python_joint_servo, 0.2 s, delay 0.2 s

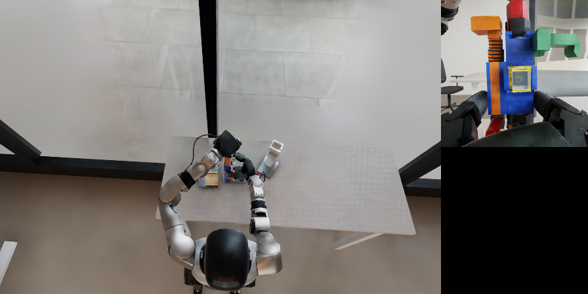R joints -43 0 -11 48 5 4 20, 400 3 191, 3 97 25, 100 -3 -1, 52, tips -14 48 130, -15 109 127, -47 42 59. L joints -87 39 -62 16 28 6 -14, 418 8 315, 45 0 -89, 49 -83 25, 0, tips 3 81 120, 4 87 125, 45 42 56. Camera -99 14 1254, 48 3 -88, 6 -100 1
right.servo_j([-0.755, 0.008, -0.195, 0.829, 0.084, 0.063, 0.345])
right.gripper.move(0.052)
right.move_thumb(-0.014, 0.048, 0.130)
right.move_index(-0.015, 0.109, 0.127)
right.move_middle(-0.047, 0.042, 0.059)
left.servo_j([-1.521, 0.672, -1.080, 0.272, 0.497, 0.099, -0.253])
left.gripper.move(0.000)
left.move_thumb(0.003, 0.081, 0.120)
left.move_index(0.004, 0.087, 0.125)
left.move_middle(0.045, 0.042, 0.056)

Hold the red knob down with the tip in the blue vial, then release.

right.servo_j([-0.745, 0.010, -0.197, 0.830, 0.086, 0.066, 0.340])
right.gripper.move(0.036)
right.move_thumb(-0.014, 0.049, 0.130)
right.move_index(-0.015, 0.110, 0.127)
left.servo_j([-1.544, 0.672, -1.066, 0.282, 0.493, 0.097, -0.250])
